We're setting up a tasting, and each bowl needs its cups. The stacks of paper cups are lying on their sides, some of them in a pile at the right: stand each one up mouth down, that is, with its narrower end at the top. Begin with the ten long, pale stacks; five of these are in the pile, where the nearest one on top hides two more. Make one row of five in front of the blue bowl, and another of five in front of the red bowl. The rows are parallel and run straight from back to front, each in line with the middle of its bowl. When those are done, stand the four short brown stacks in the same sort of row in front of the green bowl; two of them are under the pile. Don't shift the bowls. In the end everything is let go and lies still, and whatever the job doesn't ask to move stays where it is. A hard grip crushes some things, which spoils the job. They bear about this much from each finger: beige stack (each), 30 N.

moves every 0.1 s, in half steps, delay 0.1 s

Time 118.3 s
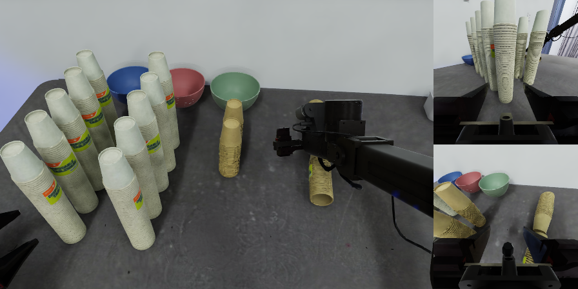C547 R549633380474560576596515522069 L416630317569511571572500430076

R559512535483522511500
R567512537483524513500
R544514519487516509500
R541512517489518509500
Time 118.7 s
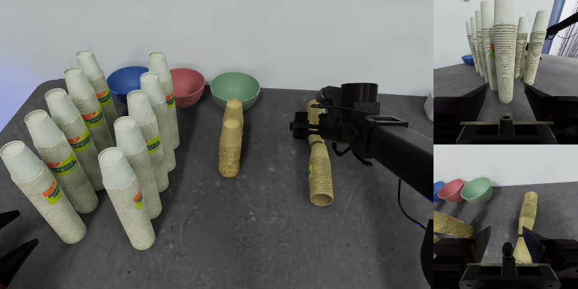C547 R560633387480564574597522507067 L416630317569511571572500430076

R548508526489520513500
R558508527491524513500
R556514522491522511500
R544516519493520511500
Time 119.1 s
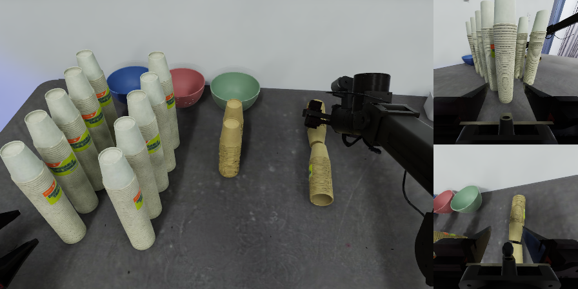C547 R569632393486565575596528494067 L416630317569511571572500430076

R527516516495514508500
R525516512496512506500
R523514508496510506500
R521512506496510504500
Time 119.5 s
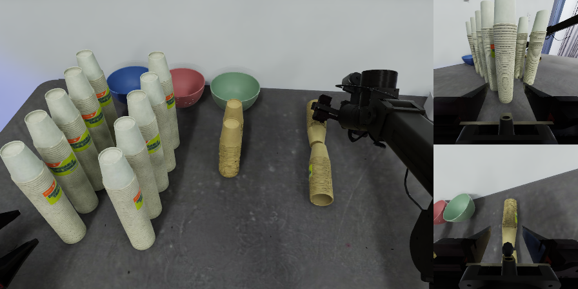C547 R574633396488565575594532487067 L416630317569511571572500430076

R517512507498508504500
R511518507498506502500
R507522507
R505524508
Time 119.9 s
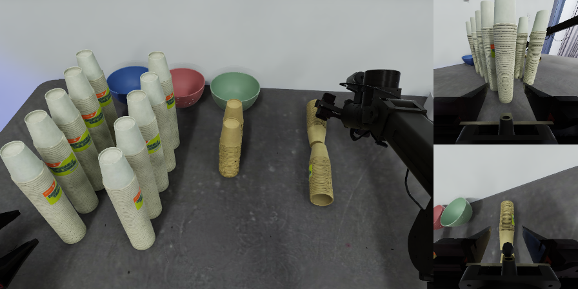C547 R575634398490564576593534484067 L416630317569511571572500430076

R502518506498502502500
R502512504
R502510502
R502510500
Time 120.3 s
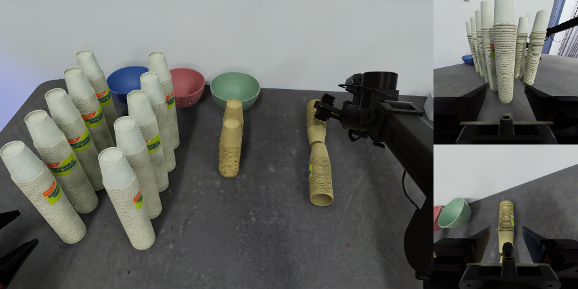C547 R576635399490564576592534484067 L416630317569511571572500430076

R502512498
R502512498
R502510498
R502508498
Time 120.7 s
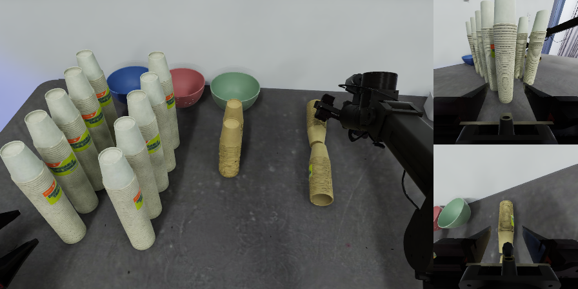C547 R576635399490564576592534483067 L416630317569511571572500430076

R502504500
hold
hold
hold
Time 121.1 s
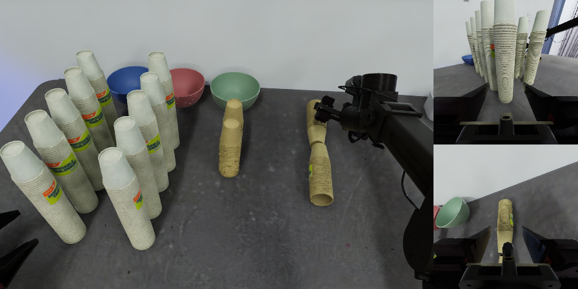C547 R576637398490565575592534483067 L416630317569511571572500430076

hold
hold
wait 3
R491524509
R479550518
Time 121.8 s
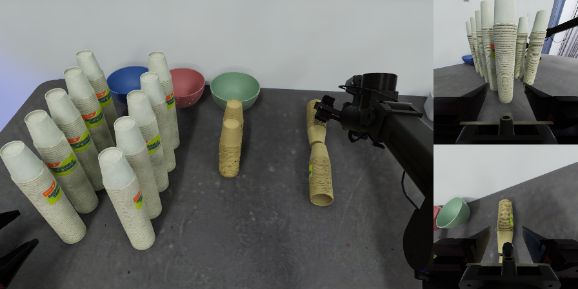C547 R576637399490565576592535483067 L416630317569511571572500430076

R474562524
R474558526
R484534523
R491522517
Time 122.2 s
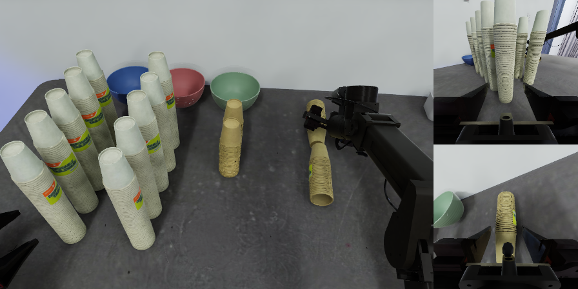C547 R572648403489565575592535483067 L416630317569511571572500430076

R495514510500500500493
R494512504500498500493
R494508500500498500486
R494504500500500500486
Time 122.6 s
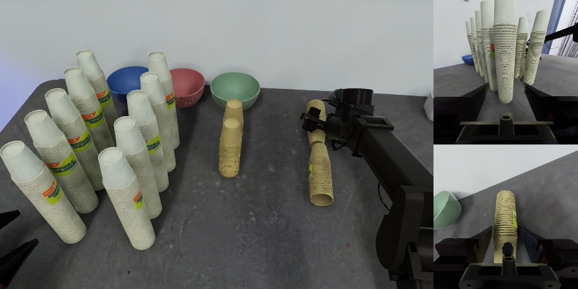C547 R572650405489565575592535483056 L416630317569511571572500430076

R496502500500500498486
R500504500498500498486
R496488494498500498489
R489470489500500500491
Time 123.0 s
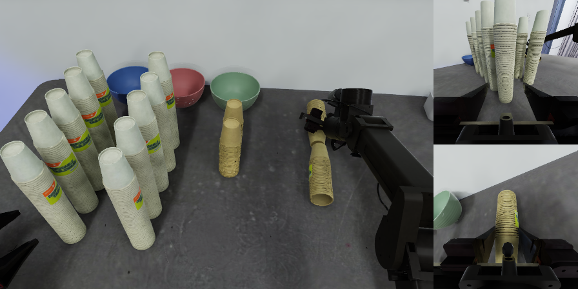C547 R571650405489565575592535483045 L416630317569511571572500430076

R482440481500500500493
R477412484502500500493
R481426493
R490462499
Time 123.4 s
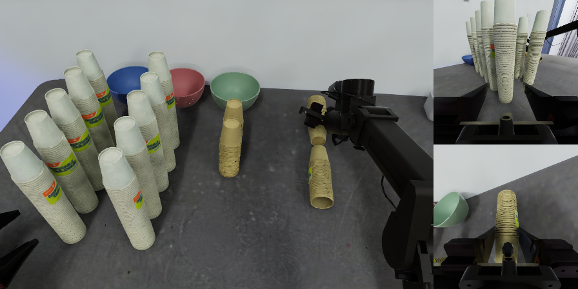C547 R568638402489565575593534483045 L416630317569511571572500430076

R500494498
hold
R502494502
R502492502
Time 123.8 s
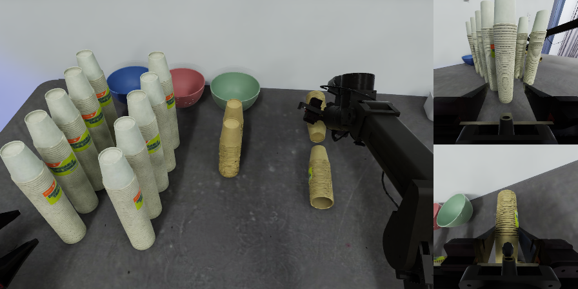C547 R568639401489566574592534483045 L416630317569511571572500430076

R502494502
R500494502
R500494502
R500496502
R500496502
R500496502
R500496502
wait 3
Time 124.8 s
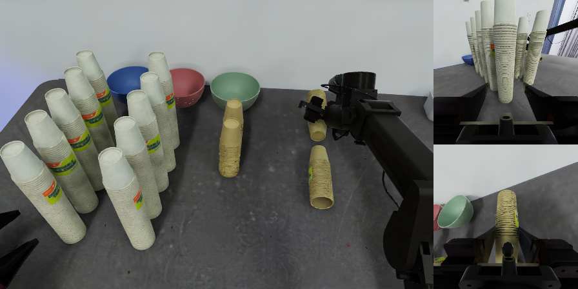C547 R568638402490565575592534483045 L416630317569511571572500430076

hold
R489490493498506506504
R481480485495514510500
R464474475491524519500
R451480466490530525500
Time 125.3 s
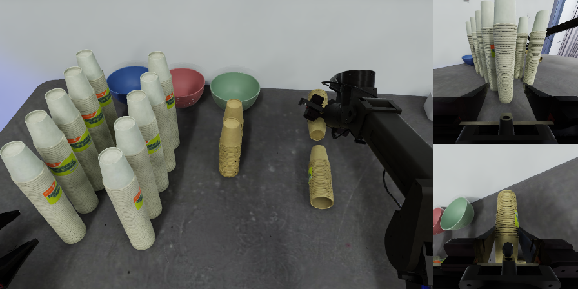C547 R566634399492566574589539475045 L416630317569511571572500430076

R449490460488534527500
R454494457488536529500
R460494455490538529500
R462492455492538529500
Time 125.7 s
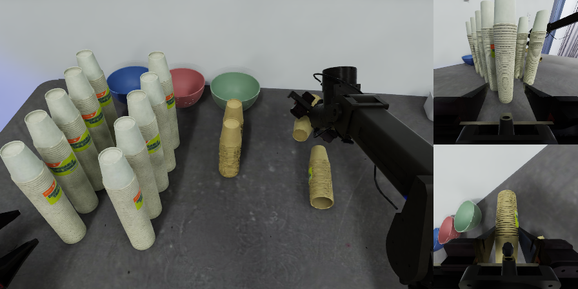C547 R556632391496571570573550454045 L416630317569511571572500430076

R462490453494536529500
R460490451494536531500
R462490451497534532500
R462490451497534532500
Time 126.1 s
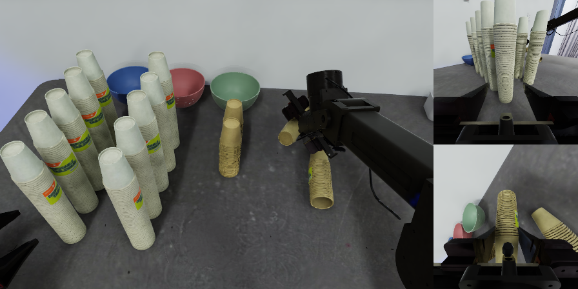C547 R549630382497573569551560438045 L416630317569511571572500430076

R462490451495532535500
R462490449495530535500
R462490449493528537500
R460492451491526539500
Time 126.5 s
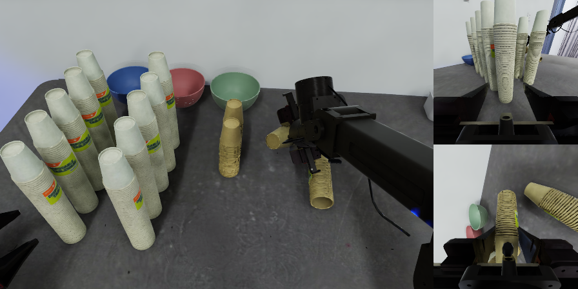C547 R542628373495574567524566429045 L416630317569511571572500430076

R456492451489524539500
R452494452487522539500
R452496450481522538500
R452498448477522536500
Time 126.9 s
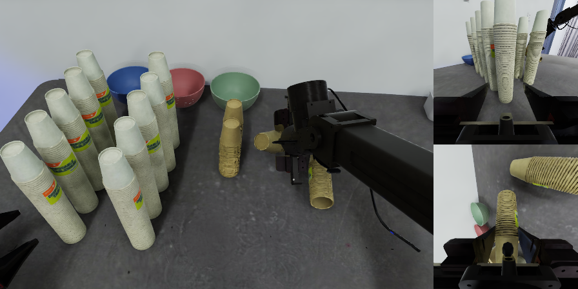C547 R533625365486575564497564424045 L416630317569511571572500430076

R452500448474522532500
R452502448472524532500
R454504452472524530500
R454502457472526530500
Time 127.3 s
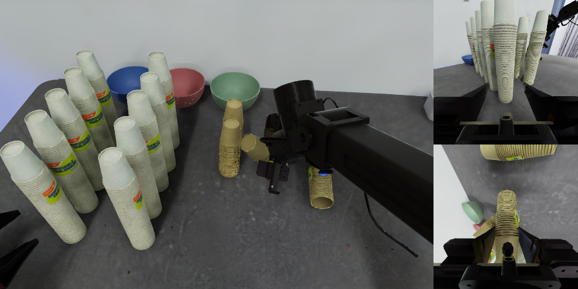C547 R524625357479581555474550417045 L416630317569511571572500430076

R457504465476526530500
R459506469476528532500
R464510477481528534500
R465514483483530533500
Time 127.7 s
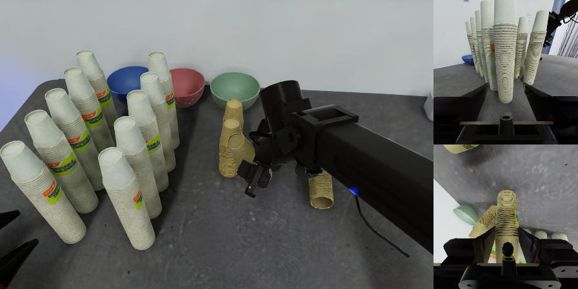C547 R517624353471582550451533419045 L416630317569511571572500430076

R465518491487528535500
R468518497489528535500
R470522502489526537500
R472524504491524535500
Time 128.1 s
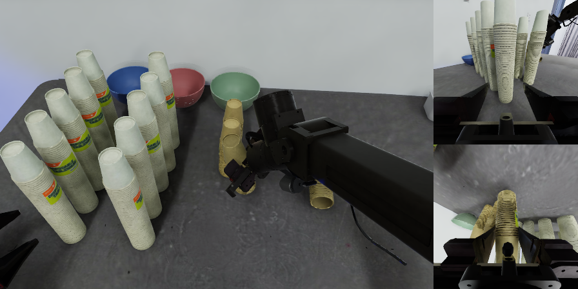C547 R512627353464577552432516429045 L416630317569511571572500430076

R478522500494516525500
R486524499495510516500
R488522499497506510500
R490524497495504508500
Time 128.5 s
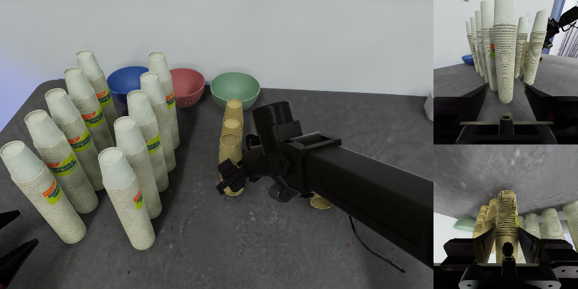C547 R509630354459573555424507435045 L416630317569511571572500430076

R492524495495504508500
R490524495495502508500
R490524495494502506500
R492524495494502506500
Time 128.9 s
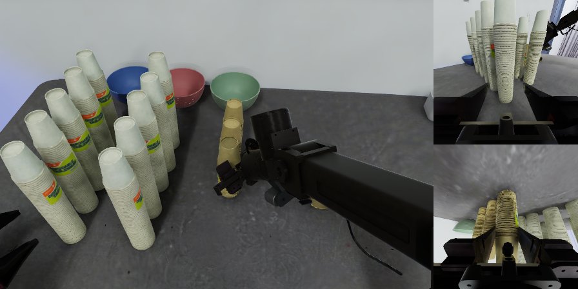C547 R508633355457571556422503437045 L416630317569511571572500430076

R493518493496500504500
R493512493
R495510492
R495510490
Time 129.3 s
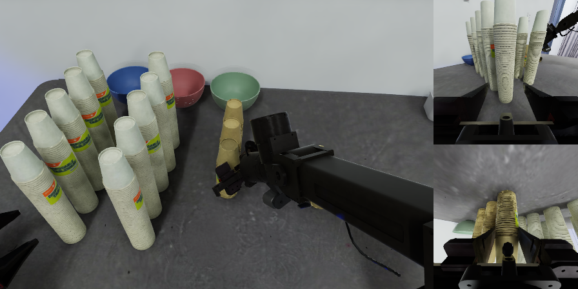C547 R508634355457571556422502438045 L416630317569511571572500430076

R497510490
R497510490
R497510492
R497508492
R497508492
R497508492
R498506494
R498506494
R498506494
R498506494
R498506494
R498504496
R498504496
R498504496
R498504496
R498504496
R500504496
R500504496
R500504496498500500532
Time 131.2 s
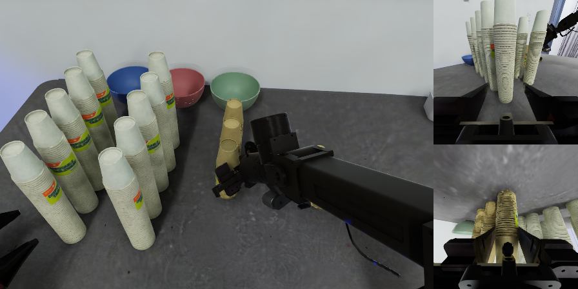C547 R508634355456571556422501437045 L416630317569511571572500430076

R500504498498500500532
R503496508502502500521
R512478523512506499500
R510478523512506499500
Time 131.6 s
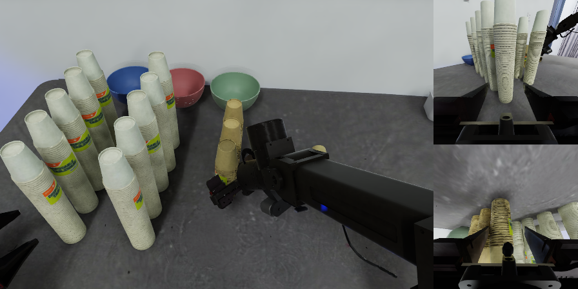C547 R506637352455573551423497436076 L416630317569511571572500430076

R507482515508504499500
R505490508
R523486490503492492500
R544480472503484486500
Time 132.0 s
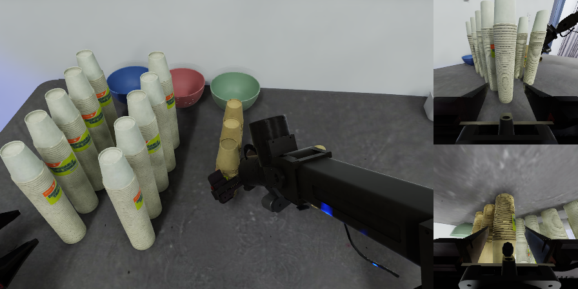C547 R508634353456572554423501436076 L416630317569511571572500430076

R548486474500472478500
R541500485500466474500
R531506489500460472500
R530510494500460472500
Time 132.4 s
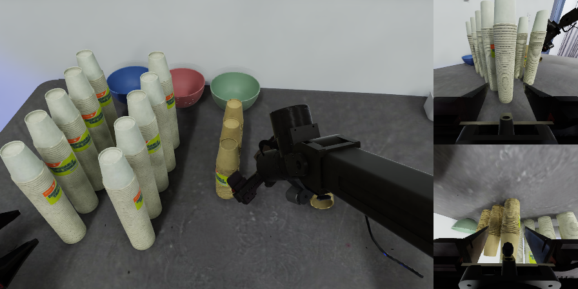C547 R517631351458577548436512424076 L416630317569511571572500430076

R530510496502458472500
R530508498502458474500
R530508498502458474500
R530508500502460474500
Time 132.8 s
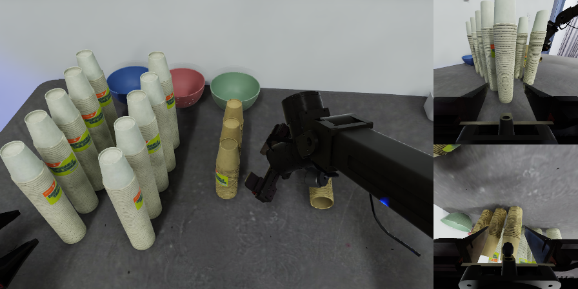C547 R523630353460582540459523412076 L416630317569511571572500430076

R532508499502458474500
R534508501502458474500
R536508503502458474500
R536510503502460474500
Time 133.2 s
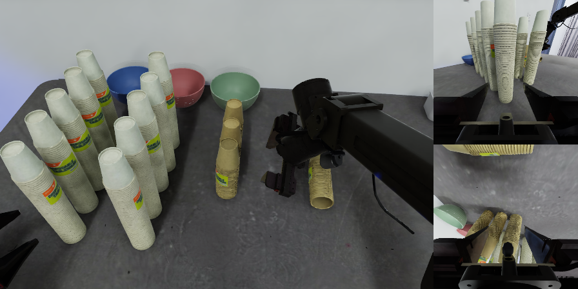C547 R529630355463587533486530406076 L416630317569511571572500430076

R538512503504460474500
R542512503504460474500
R544512504504460474500
R547512506504460472500
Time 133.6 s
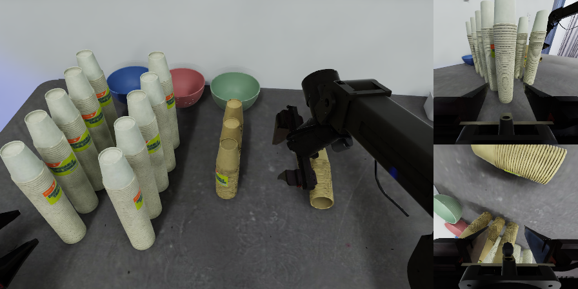C547 R536630357468590529513534407076 L416630317569511571572500430076

R549514506502460472500
R548516504502458472500
R550516502502458472500
R548516504502458472500
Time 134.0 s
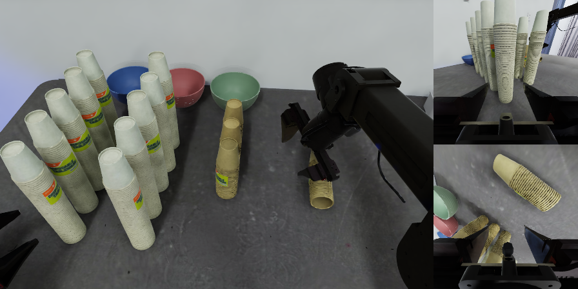C547 R544631359476594525541533415076 L416630317569511571572500430076

R546514504502460474500
R546514502500460474500
R544514500500458474500
R542514499502458474500
